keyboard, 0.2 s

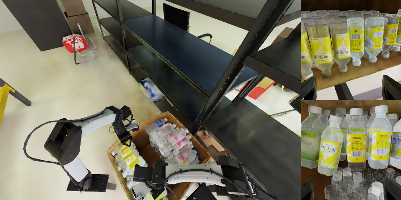R -6 767 40, -17 98 -14, -60 1 80, 78. L -152 742 264, 22 93 -31, 55 -38 -74, 72. Camera 791, 0 78 62, 100 1 0

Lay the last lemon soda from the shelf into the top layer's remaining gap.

esc
